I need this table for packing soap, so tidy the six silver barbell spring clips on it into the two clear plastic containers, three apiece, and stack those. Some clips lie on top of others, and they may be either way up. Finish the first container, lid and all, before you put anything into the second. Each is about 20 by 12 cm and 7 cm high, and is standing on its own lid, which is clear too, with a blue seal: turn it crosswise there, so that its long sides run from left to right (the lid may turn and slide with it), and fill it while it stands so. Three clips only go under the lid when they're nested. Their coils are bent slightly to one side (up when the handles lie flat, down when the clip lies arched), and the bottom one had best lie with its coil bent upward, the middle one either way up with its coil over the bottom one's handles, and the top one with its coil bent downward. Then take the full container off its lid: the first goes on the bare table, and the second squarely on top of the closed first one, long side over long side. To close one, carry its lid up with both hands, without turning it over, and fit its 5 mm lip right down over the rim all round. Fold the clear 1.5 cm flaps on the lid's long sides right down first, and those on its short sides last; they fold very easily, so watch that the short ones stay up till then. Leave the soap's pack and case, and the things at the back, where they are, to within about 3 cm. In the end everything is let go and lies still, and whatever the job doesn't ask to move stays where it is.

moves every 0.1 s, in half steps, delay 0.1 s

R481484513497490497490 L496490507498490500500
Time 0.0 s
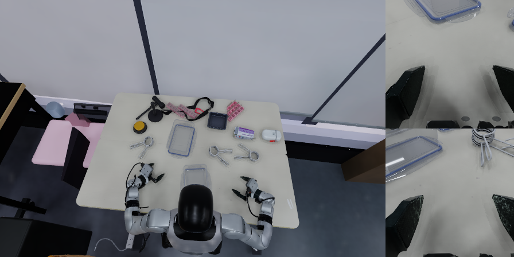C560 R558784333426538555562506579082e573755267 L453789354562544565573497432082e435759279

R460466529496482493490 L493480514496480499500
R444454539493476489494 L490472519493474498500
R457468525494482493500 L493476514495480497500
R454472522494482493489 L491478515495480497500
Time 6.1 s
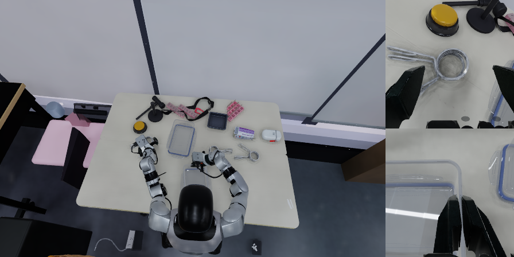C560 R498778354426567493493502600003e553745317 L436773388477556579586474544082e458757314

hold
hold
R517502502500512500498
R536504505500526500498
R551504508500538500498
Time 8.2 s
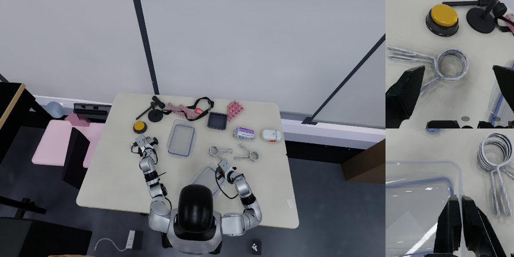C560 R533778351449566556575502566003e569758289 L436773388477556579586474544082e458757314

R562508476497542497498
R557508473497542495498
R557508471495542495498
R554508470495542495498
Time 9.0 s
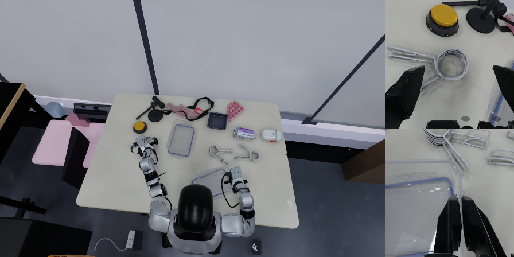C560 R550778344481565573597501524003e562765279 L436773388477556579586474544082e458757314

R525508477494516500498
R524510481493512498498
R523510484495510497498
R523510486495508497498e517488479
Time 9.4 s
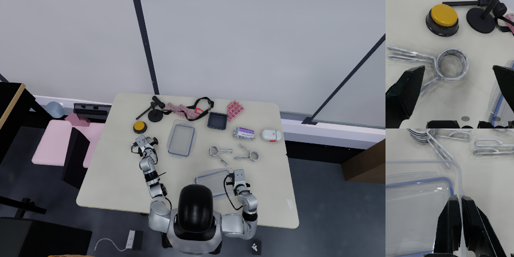C560 R554778341489566574599502514003e563764276 L436773388477556579586474544082e458757314

R521510486495508497498e521484476
R521510486493508498498
R517510485494508500498
R513510486494504500498
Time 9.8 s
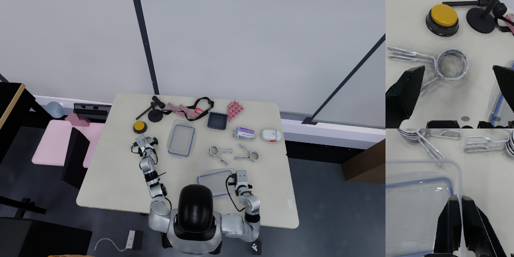C560 R557778340493566575600501509003e565763273 L436773388477556579586474544082e458757314

R510510489495502497498e511490487
R504510491495500497528e512490489
R502510491495500497528
R494508493496498501520
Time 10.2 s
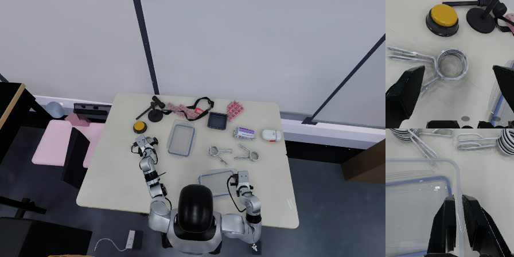C560 R559778340496567575600499506018e566762272 L436773388477556579586474544082e458757314

R494508493494496501500
R496506493
R497506495
hold
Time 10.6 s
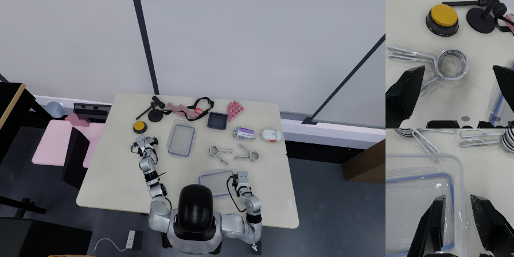C560 R559779339494568573600500507029e567762272 L436773388477556579586474544082e458757314

hold
hold
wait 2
R500474500
R500450500
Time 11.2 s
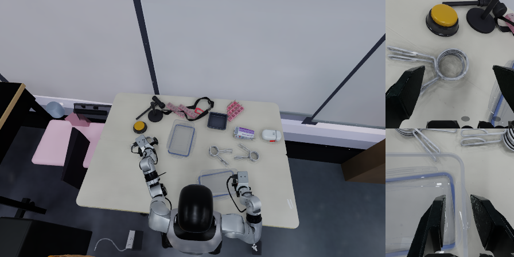C560 R559779339495568573600500507029e567761273 L436773388477556579586474544082e458757314

R488440511505488505500
R480450518508478508500
R473462538513470511500e518482529
R471474549513464509500e525472518
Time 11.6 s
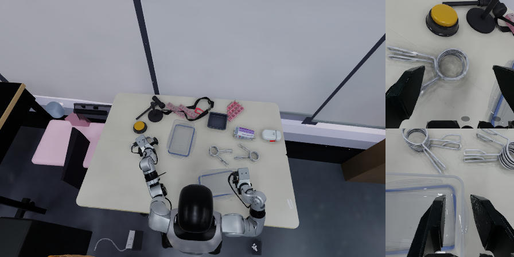C560 R556770341487565575599502516029e570759279 L436773388477556579586474544082e458757314

R474484558508462506500
R469490564505458505500
R468498562495458503500
R468504560488460501500
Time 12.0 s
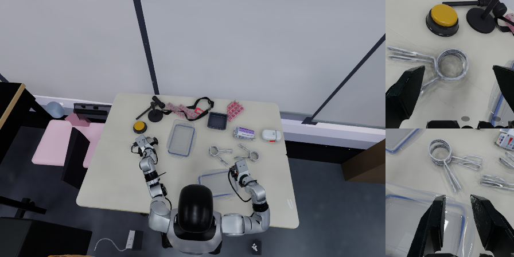C560 R551767351466562571592505539029e575751285 L436773388477556579586474544082e458757314

R472512553479464497500
R476520545472466495500
R481524538468470489500
R486526535467474486500
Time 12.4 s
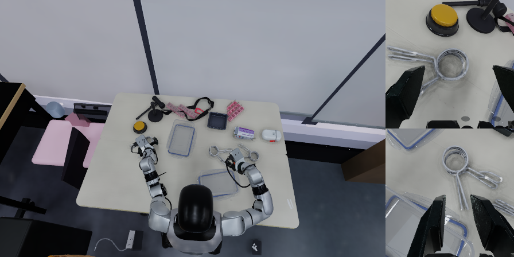C560 R545767360452569554580510559029e577741297 L436773388477556579586474544082e458757314

R495522520476484488500
R498522517479486489500
R494516518481486490500
R492508525482486488500
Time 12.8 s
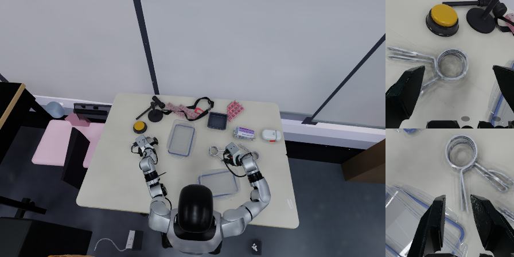C560 R542771364451580534572515567029e573734308 L436773388477556579586474544082e458757314

R498508515487492491500
R501506512490492492500
R498500515492492494500
R493498520492490492500
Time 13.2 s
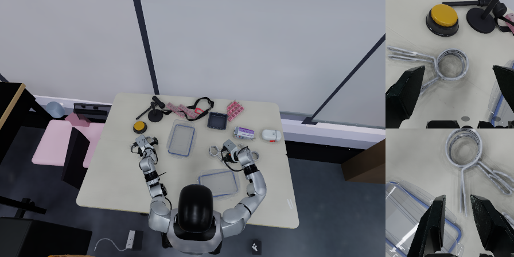C560 R542774365453585525570518569029e568731313 L436773388477556579586474544082e458757314

R494500518491490490500
R496500517491490490500
R500496515496494493500
R501492512
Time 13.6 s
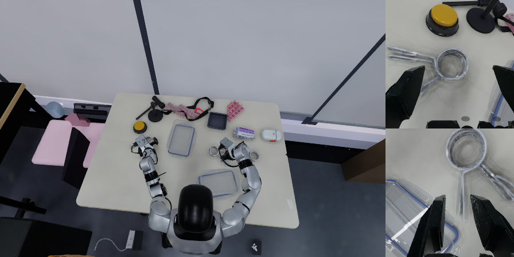C560 R541776367456588516566520572029e563729318 L436773388477556579586474544082e458757314

R501486510
R494484510
R494482510
R494482510
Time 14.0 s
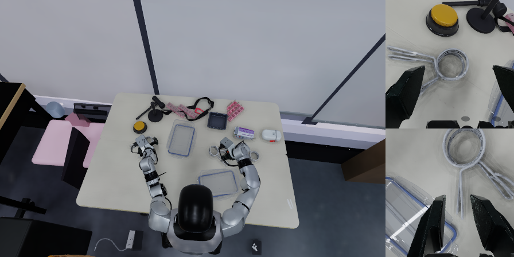C560 R542776368457589515566520572029e562729319 L436773388477556579586474544082e458757314

R496486507
R497492505
R499494502
R499496502
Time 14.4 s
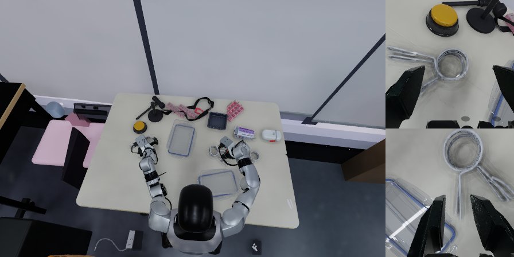C560 R541775368457589516566518573029e561728319 L436773388477556579586474544082e458757314

hold
hold
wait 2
L494518510
L490532517
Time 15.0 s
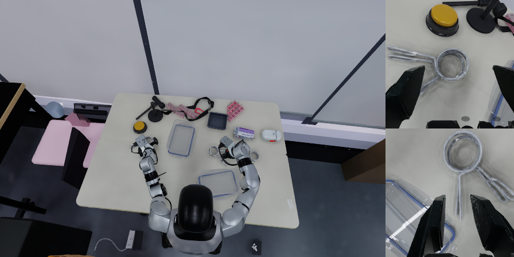C560 R541774369457589516566518573029e561728319 L436773389477556580586473544082e458757314

L487542520
L487526514
L490520511
L493516512
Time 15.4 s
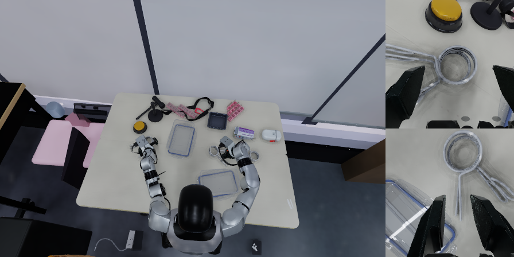C560 R541774369457589516566518573029e561728319 L434780391477557579586473544082e457756314

L493514512
L493512512
L494506510
L494508508
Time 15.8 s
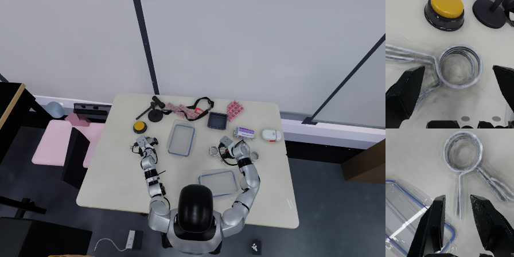C560 R541774369457589516566518573029e561728319 L434783392477557579586473544082e457756314

L496510507
L496514507
L497510505
L497506503
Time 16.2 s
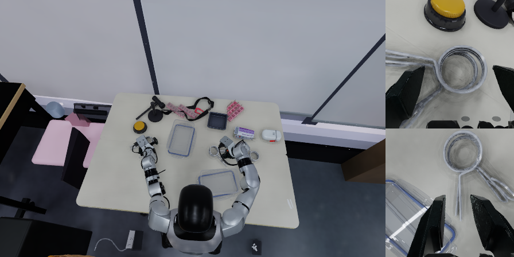C560 R541774369457589516566518573029e561728319 L433785394477556579586473544082e456755315

hold
L497496503500500502460
L499496502500500502460
L499494502500500502460
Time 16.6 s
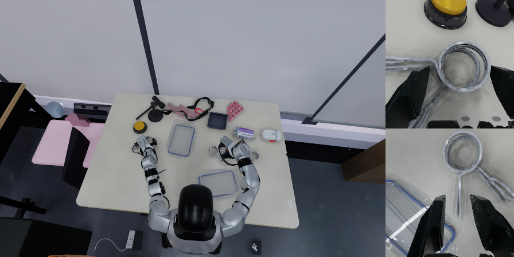C560 R541774369457589516566518573029e561728319 L433785394477556579586474544062e456755315

L498498500500500500460
L500498500500500500460
L498498500500500500460
hold
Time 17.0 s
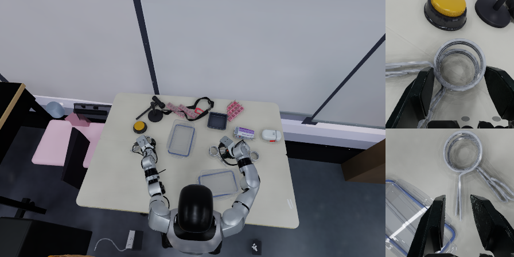C560 R541774369457589516566518573029e561728319 L433785394477556579586474544056e456754315

hold
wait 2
L500474500
L500448500
L500428502
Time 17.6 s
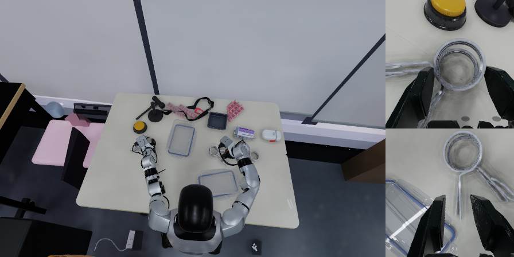C560 R541774369457589516566518573029e561728319 L433783394477557579586475544056e456754316

L500422502
L500452500
L500478498
L502496500
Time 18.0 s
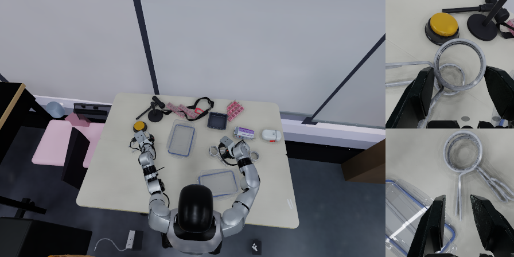C560 R541774369457589516566518573029e561728319 L433773394476557579586475544056e456752318

L502496501
L502496501
L502496501
L500496502
hold
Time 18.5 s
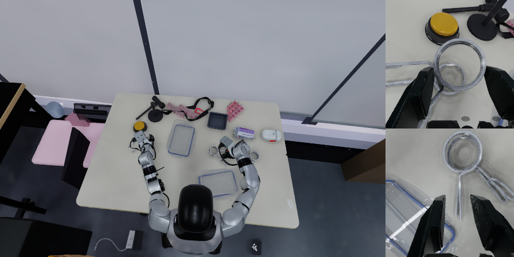C560 R541774369457589516566518573029e561728319 L433773394476557579586475544056e456752318

hold
hold
L519506479498512499490
L540512455497522497490
L553514441495530497490
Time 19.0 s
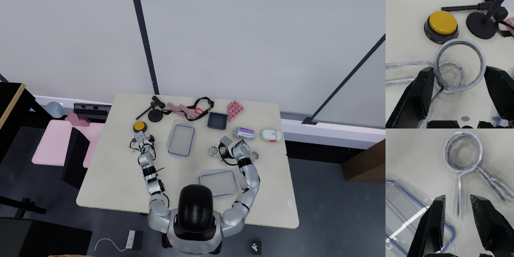C560 R541774369457589516566518573029e561728319 L434773392479557579587475542056e456753316

L563512441495534495490
L563510441495534495490
L565514440495532495490
L565516438495532495490
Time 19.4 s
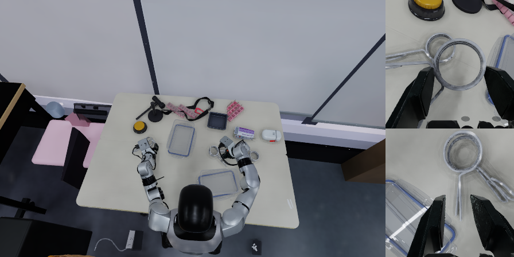C560 R541774369457589516566518573029e561728319 L443775381494560580593474527056e455760309

L564518434493534496490
L560518435493534496490
L562518435493534496490
L562520435491532496490
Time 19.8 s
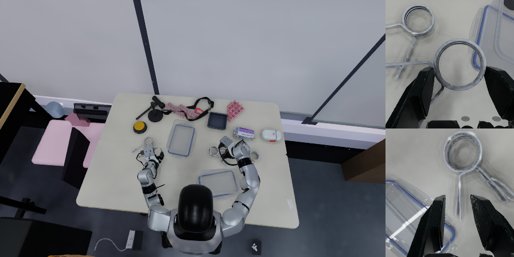C560 R541774369457589516566518573029e561728319 L452778371510562578596473510056e454764302

L560520435491532496490
L561520433491534496490
L559520433491532496490
L556518436493530496490
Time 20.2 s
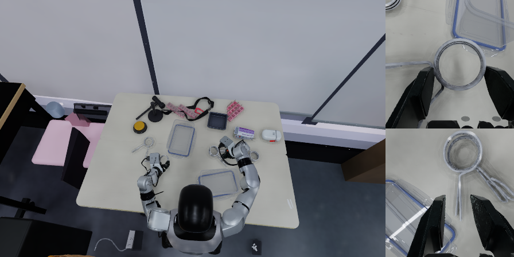C560 R541774369457589516566518573029e561728319 L462781360524566571596472493056e451766295

L540514455495520497490
L530512463496516499490
L527512466493514498490e482498478
L524516463491514498490e479496474
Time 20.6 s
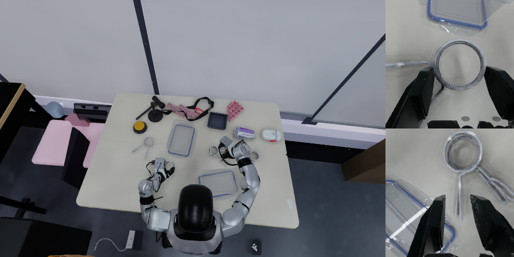C560 R541774369457589516566518573029e561728319 L469782352534567565594472479056e449767290

L521512470493512498490
L518512475495508495490
L513510478495506497490
L509510479495504497490e478490479
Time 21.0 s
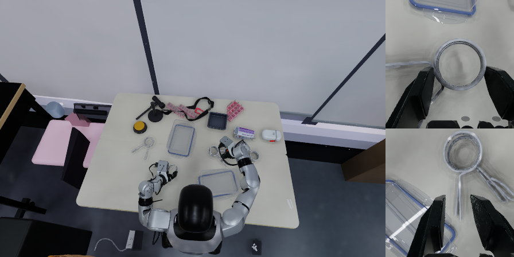C560 R541774369457589516566518573029e561728319 L473783349539568562592471474056e447766288

L510510481496504499490e472488480
L510510481495504497490
L513510484495502495490
L503508487
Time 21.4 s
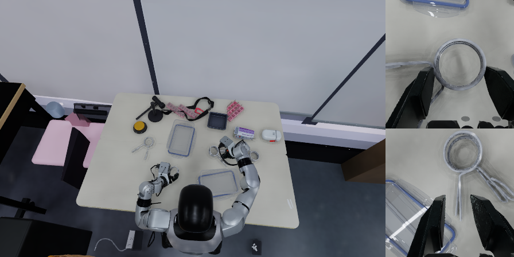C560 R541774369457589516566518573029e561728319 L475784346541569560591471470056e443764286

L498508490e489494488
L496508493e489494488
L497508495
L497508497497496497490
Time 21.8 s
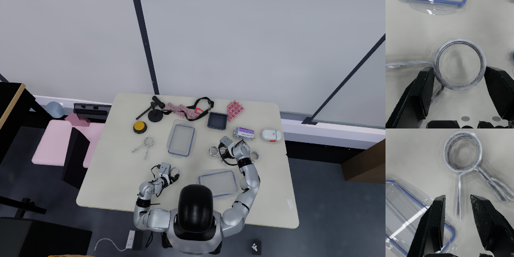C560 R541774369457589516566518573029e561728319 L475784346542569559591472469056e442763285

L493508496
L493506498
L492502500
L494502501
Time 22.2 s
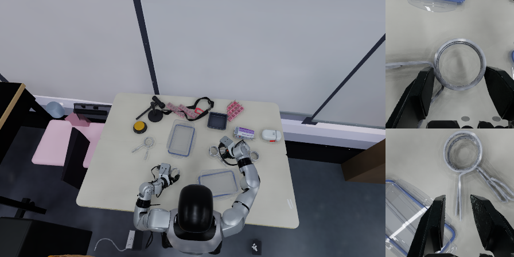C560 R541774369457589516566518573029e561728319 L476784345542569559591470470056e442764285

hold
hold
hold
hold
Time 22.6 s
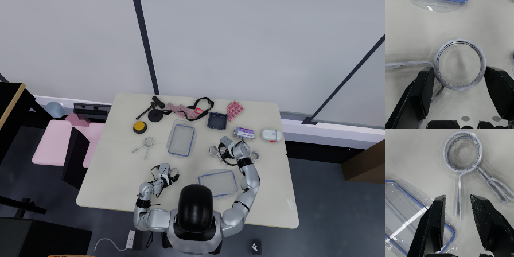C560 R541774369457589516566518573029e561728319 L475784345542569559591470471056e442764284

L502506500
L502512500
L500516500
L502518500e483490490
L500514500e483488492
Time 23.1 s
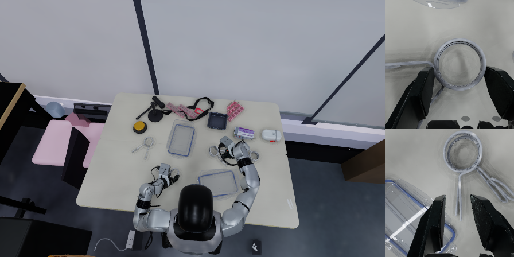C560 R541774369457589516566518573029e561728319 L475786345542569559591470471056e442763283

L502508501500500500516
L506504499498502499516
L503504495498502499514
L501502498
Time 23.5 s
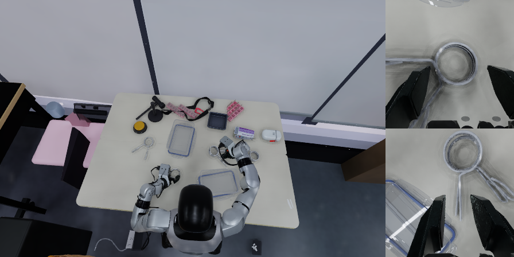C560 R541774369457589516566518573029e561728319 L475788345541569559591470472069e440762283

hold
hold
hold
hold
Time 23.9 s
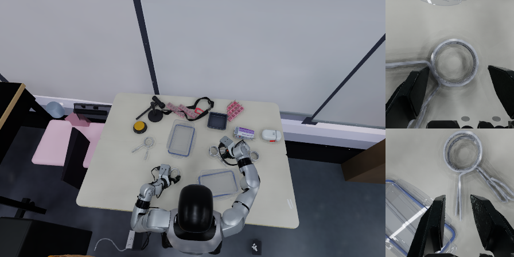C560 R541774369457589516566518573029e562728318 L475788345542569559591469471070e439762282

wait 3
R527480493514506505500 L494482491
R554462486529512509500 L487464483
R565446481536514513500 L489456482499510502500
R548440486539510515500 L493462489497520505500
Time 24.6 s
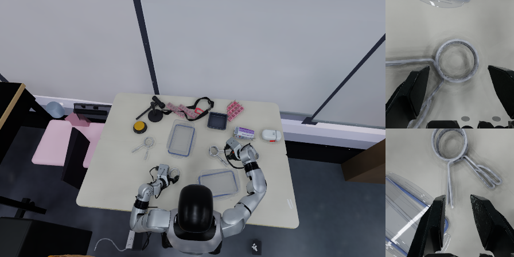C560 R550772367458587527570513570029e569729313 L473785344541570559591471471070e438761283

R530448495530506513500 L497474495497520505500e460458523
R535448493530508513500 L495490497493524506492e460452521
R543448491532510512500 L498496500493528506492
R545454491528512512500 L500498502495524503494
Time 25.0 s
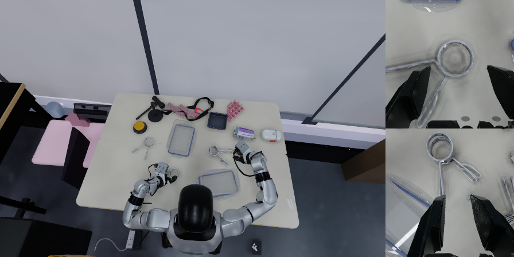C560 R558765364455578543574505567029e578729303 L472780343545573552588475459066e432754286

R517462502521504509500 L490502502494526510493
R501478506510500506500 L486502503495534514494e476446527
R502490501 L481502507498540517491e474436529
R504496499 L484502508498540515494
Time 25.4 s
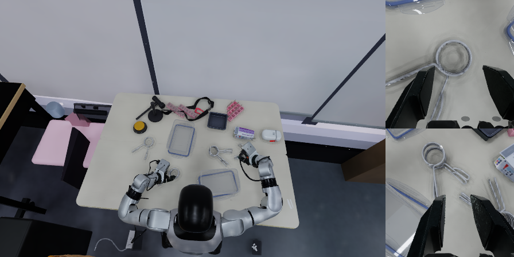C560 R561760364453571552575501566029e581728297 L471780344550577540579478443056e429747292

R503498497 L490500509502540514491
R505498497 L484500510502540516494
R503500497 L484502508504540516491
L482500511506540517494
